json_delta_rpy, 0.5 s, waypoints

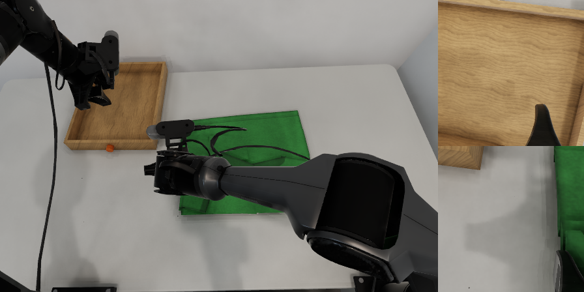R 292 105 47, 44 8 -90, 8 -100 -5, 12. L 420 262 166, 17 -14 -98, -98 -11 -15, 36. Camera 17 6 621, 49 2 -87, -3 -100 -4

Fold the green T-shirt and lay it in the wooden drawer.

{"right": {"position": {"x": -0.5, "y": 11.0, "z": -19.3}, "rotation": {"roll": 0.5, "pitch": 0.5, "yaw": 0.0}, "grip": 0.00}, "left": {"position": {"x": 0.2, "y": -0.3, "z": 0.1}, "rotation": {"roll": 0.1, "pitch": 0.0, "yaw": -0.1}, "grip": 0.35}}
